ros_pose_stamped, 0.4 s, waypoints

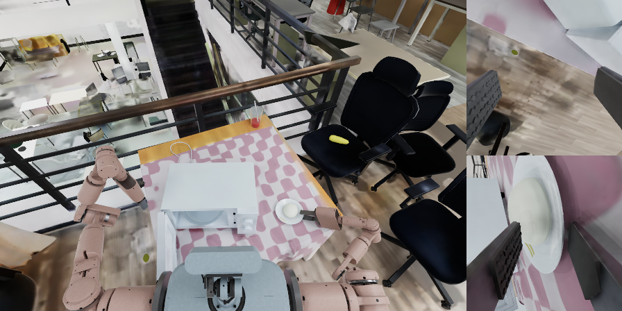R 465 -398 35, 40 78 -49, -22 -43 -87, 39. L 419 406 310, -2 -2 -100, -66 -75 3, 82. Camera -99 -31 1224, 65 1 -76, -1 -100 -2
right_pose: {position: {x: 0.4646, y: -0.3982, z: 0.0354}, orientation: {x: -0.838, y: 0.203, z: -0.118, w: 0.493}}
right_gripper: {position: 0.0393}
left_pose: {position: {x: 0.4193, y: 0.4064, z: 0.3103}, orientation: {x: 0.935, y: -0.356, z: -0.004, w: 0.014}}
left_gripper: {position: 0.0816}

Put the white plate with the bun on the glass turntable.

right_pose: {position: {x: 0.4668, y: -0.3937, z: 0.0337}, orientation: {x: -0.838, y: 0.202, z: -0.117, w: 0.494}}
right_gripper: {position: 0.0400}
left_pose: {position: {x: 0.4203, y: 0.4063, z: 0.3123}, orientation: {x: 0.935, y: -0.355, z: -0.004, w: 0.015}}
